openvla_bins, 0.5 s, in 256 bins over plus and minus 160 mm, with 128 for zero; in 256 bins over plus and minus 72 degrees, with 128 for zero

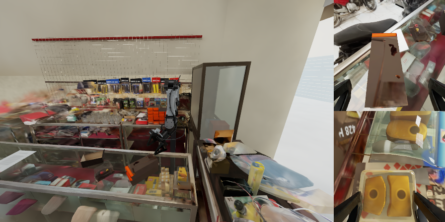R 39 -109 1756, -62 -4 78, -19 -96 -20, 66. L -94 238 739, -69 66 -28, -58 -29 76, 97. Camera 671, -1 -95 -31

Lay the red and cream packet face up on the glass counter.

123 129 100 104 127 138 154 128 128 128 128 128 128 254
